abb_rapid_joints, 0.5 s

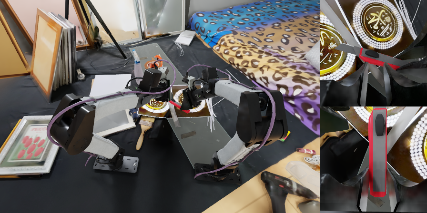R joints 11 89 57 -32 -41 -24, 294 -69 106, 20 71 -68, 75 -55 -36, 29. L joints -31 75 45 -1 3 -22, 319 11 155, 70 -49 -51, -35 -87 36, 25. Camera -194 10 722, 61 6 -79, 10 -100 0
T_ROB_R: MoveAbsJ [11.5,89.3,57.3,-32.0,-40.7,-24.1], vmax, fine, tool0;
T_ROB_R: g_MoveTo 28.6;
T_ROB_L: MoveAbsJ [-31.1,75.1,45.4,-1.3,3.2,-22.4], vmax, fine, tool0;
T_ROB_L: g_MoveTo 25.0;

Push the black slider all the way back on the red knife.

T_ROB_R: MoveAbsJ [11.5,88.8,57.3,-32.1,-41.1,-24.2], vmax, fine, tool0;
T_ROB_R: g_MoveTo 0.0;
T_ROB_L: MoveAbsJ [-31.4,75.1,44.9,1.1,2.2,-23.3], vmax, fine, tool0;
T_ROB_L: g_MoveTo 24.4;
